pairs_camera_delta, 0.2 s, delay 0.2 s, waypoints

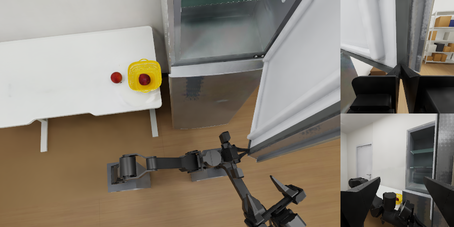R 265 218 631, -55 -83 -1, 82 -55 13, 86. L 315 152 882, 97 -22 12, 25 92 -30, 0. Camera 1224, 0 -32 -95

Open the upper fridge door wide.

R: position x=+0 y=+0 z=+0 rotation rx=-0.3 ry=+0.1 rz=+0.4 | L: position x=+25 y=+9 z=-3 rotation rx=+0.0 ry=+0.0 rz=+0.1
